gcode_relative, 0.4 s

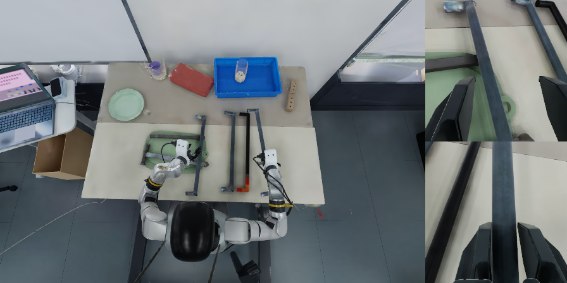R 322 -289 80, 79 9 -61, 16 -98 7, 19. L 335 40 127, 74 -40 -53, -28 -91 30, 49. Camera 74 -50 1030, 30 1 -95, 5 -100 0

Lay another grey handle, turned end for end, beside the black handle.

T1 G91 G1 X-0.5 Y-7.1 Z-41.2 A2.2 B5.2 C-7.3 S0.0
T2 G91 G1 X-2.9 Y-13.7 Z-20.3 A3.3 B1.9 C8.4 S49.7
